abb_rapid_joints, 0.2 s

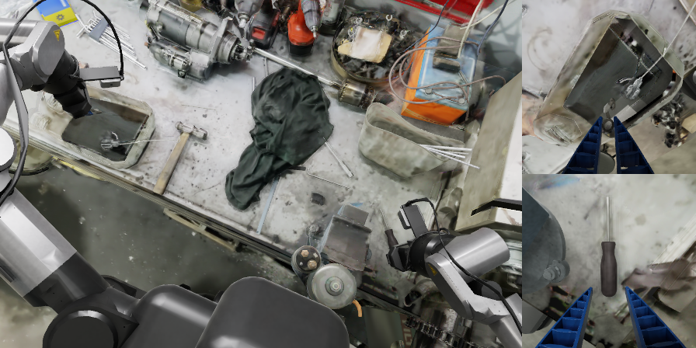R joints -62 -85 64 -117 97 -67 102, 344 -271 47, 11 9 -99, 63 -78 0, 42. L joints 72 130 50 -61 -50 -71 -25, 347 561 131, 1 1 -100, -70 -71 -1, 14. Camera 141 10 996, 25 11 -96, 40 -92 0
T_ROB_R: MoveAbsJ [-61.9,-85.0,63.7,-116.9,97.0,-67.5,101.6], vmax, fine, tool0;
T_ROB_R: g_MoveTo 41.8;
T_ROB_L: MoveAbsJ [72.1,130.0,50.0,-60.9,-50.2,-71.4,-24.5], vmax, fine, tool0;
T_ROB_L: g_MoveTo 14.1;

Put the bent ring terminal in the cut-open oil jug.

T_ROB_R: g_MoveTo 41.7;
T_ROB_L: MoveAbsJ [74.0,130.7,49.8,-61.1,-49.2,-69.4,-24.3], vmax, fine, tool0;
T_ROB_L: g_MoveTo 0.0;
